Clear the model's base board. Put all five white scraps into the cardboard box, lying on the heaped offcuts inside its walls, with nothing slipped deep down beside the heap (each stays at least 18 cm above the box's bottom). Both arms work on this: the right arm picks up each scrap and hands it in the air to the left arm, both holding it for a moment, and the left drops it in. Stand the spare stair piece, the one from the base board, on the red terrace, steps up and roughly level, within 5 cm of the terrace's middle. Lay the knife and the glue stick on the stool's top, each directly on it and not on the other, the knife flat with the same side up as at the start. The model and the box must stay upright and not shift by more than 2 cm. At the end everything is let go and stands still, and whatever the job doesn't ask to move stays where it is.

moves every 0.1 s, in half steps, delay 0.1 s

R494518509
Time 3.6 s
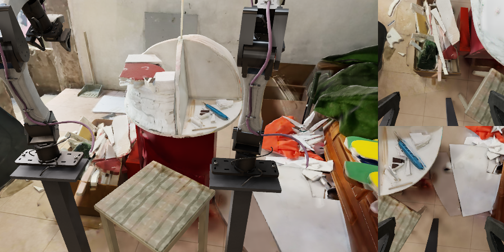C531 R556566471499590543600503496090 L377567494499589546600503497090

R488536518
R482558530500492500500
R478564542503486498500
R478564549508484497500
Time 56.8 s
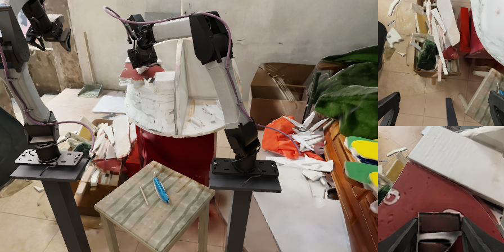C531 R450588512471563572590492544042 L377567494499589546600503497090

R502494499
R502494499
R502494499500500500518
R502494499500500500518
R502494499500500500516
R502494499
R502494499
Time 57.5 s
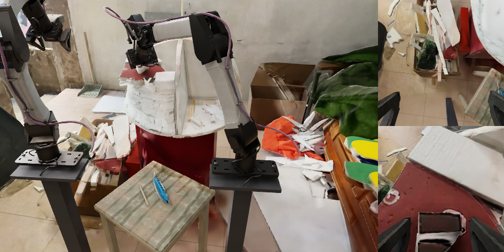C531 R450588512471563572590492544059 L377567494499589546600503497090

R502494499
R505480489
R508464480
R520442466
R528424456501502502500
R551438455500508503500
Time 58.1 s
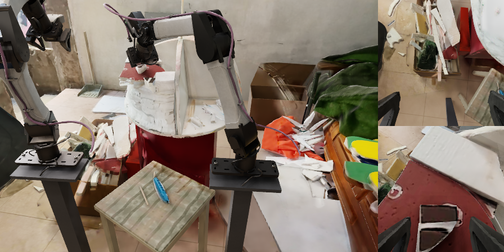C531 R452582509471563572589491544059 L377567494499589546600503497090

R571464455497512502500
R585496458492514499500
R564516473490510497500
R564524480490512497494
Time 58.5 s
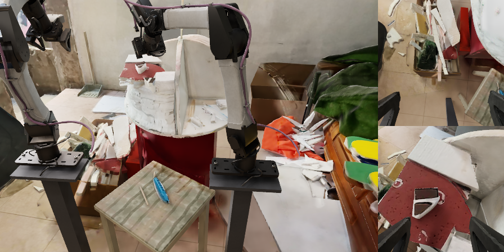C531 R462575500472563573591493541059 L377567494499589546600503497090

R575528482489514498494
R592530477489516498500
R572516484493514500500
R568514482494512502500
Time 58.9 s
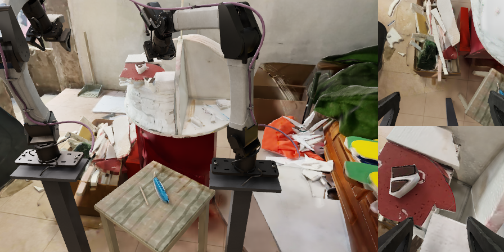C531 R473577497478566572593493535053 L377567494499589546600503497090

R568524482492514503500
R584536478491516501500
R565528484492512503500
R559530486492512503494
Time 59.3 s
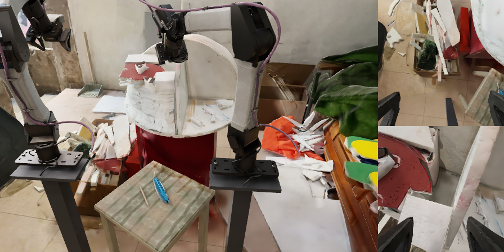C531 R484580493483568572596494528053 L377567494499589546600503497090

R560538488491512504494
R572552484490514502500
R554540489492512506500
R544542493495510506493
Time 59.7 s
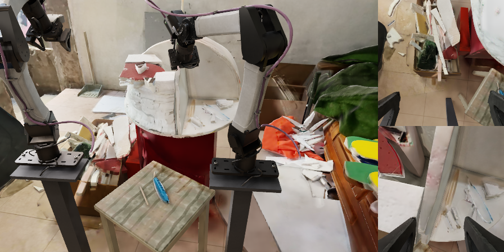C531 R495585489489571570598494521048 L377567494499589546600503497090

R542550497496510508493
R554566497493514507500
R540550499493510507500
R532550504496510508500
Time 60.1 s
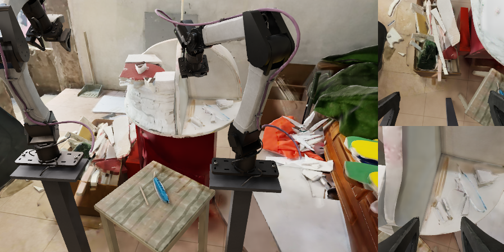C531 R503593488494574567599495514041 L377567494499589546600503497090

R530556508497510510500
R539574507496514508500
R529558507496510508500
R525558512497510510494
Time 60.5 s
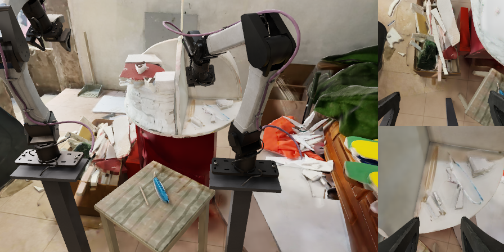C531 R510602487498575566600496508041 L377567494499589546600503497090

R524564517497510510494
R532582514496512508500
R522572511493510505500
R521574512495510506500
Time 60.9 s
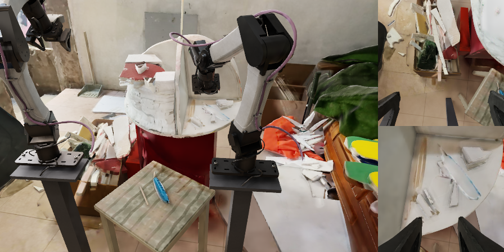C531 R515612488501577564600498502036 L377567494499589546600503497090

R523574518496510508500
R533590516493512507500
R525574512493510507500
R518564519496508508500
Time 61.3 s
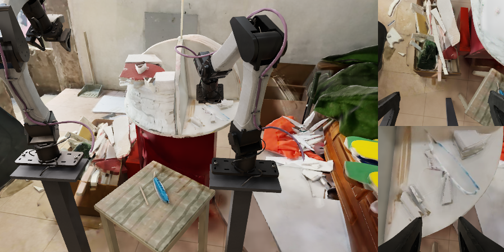C531 R519622489504579562600498495036 L377567494499589546600503497090

R513556525499506508500
R514560527497506507500
R513558518496504505500
R510550515496502505500
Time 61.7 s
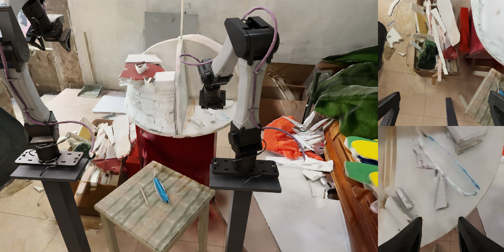C531 R521629493505579561600500491036 L377567494499589546600503497090

R507540510
R507536510
R504534509
R504534509
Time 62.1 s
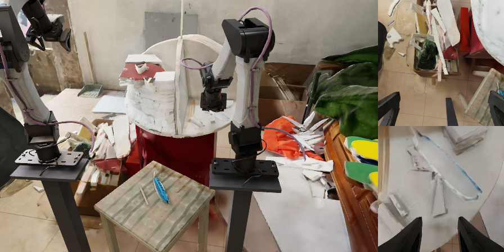C531 R522631495505578562599502490036 L377567494499589546600503497090

R502534510
R502530513497498502500
R500526514
R499520513
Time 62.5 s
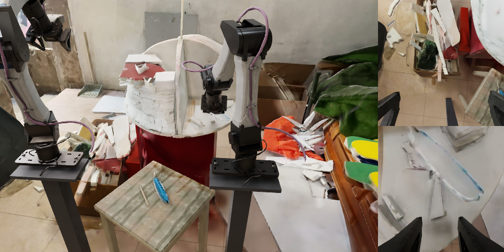C531 R523634496505579561599501489036 L377567494499589546600503497090

R498516511
R500512510
R499514508
R500514507
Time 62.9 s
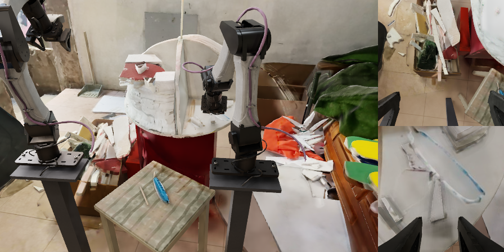C531 R523634497505579562599502489036 L377567494499589546600503497090

R497514507
R499512506
R498506504
hold
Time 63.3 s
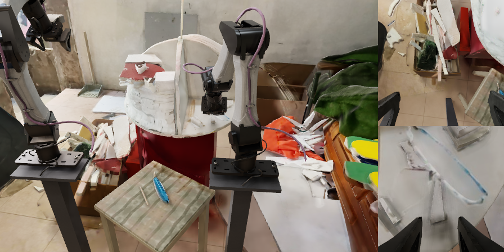C531 R523636497504579561599502490036 L377567494499589546600503497090

hold
hold
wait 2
R501512502499502498500
R501522504
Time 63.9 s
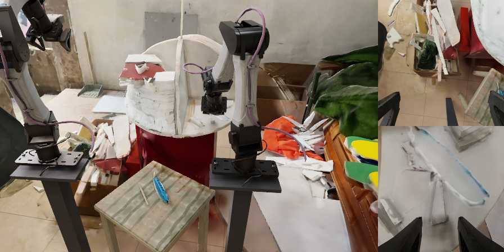C531 R523636498504579561600503491036 L377567494499589546600503497090

R502530506
R502528506500504500500
R502514506
R500510507
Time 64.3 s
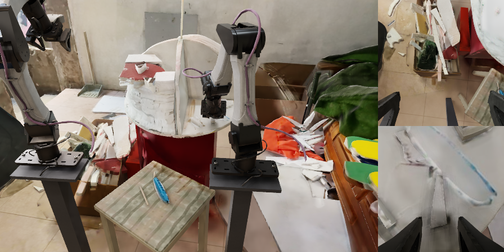C531 R523641498504581559600502491036 L377567494499589546600503497090

R500510507
R502512506
R502516503
R502514503
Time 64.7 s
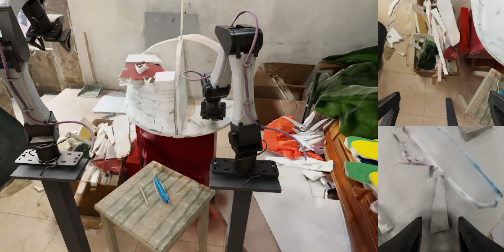C531 R523644499504580559600502491036 L377567494499589546600503497090

R502510503
R501506502
hold
hold
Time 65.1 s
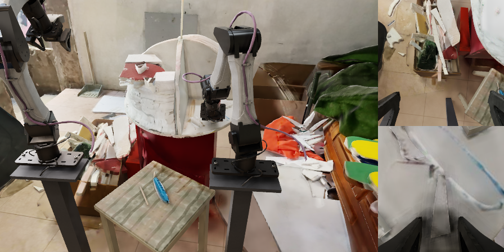C531 R522645499504580560600502491036 L377567494499589546600503497090

R503502498
R503502498
R503502498
R505502497
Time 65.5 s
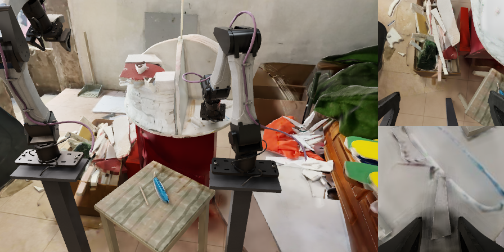C531 R522645500504580560599503490036 L377567494499589546600503497090

R503502498
R503502498
R502502496
hold
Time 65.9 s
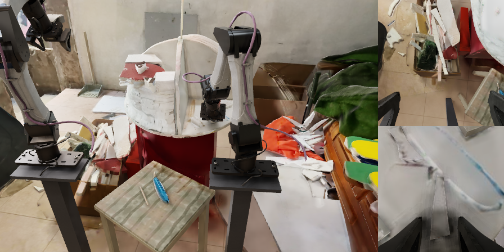C531 R523645500505580560599502489036 L377567494499589546600503497090

hold
hold
R500502497500500500464 L513508494
R500502497500500500464 L525516487500502500500
R498486504504500502483 L547528472504512499500
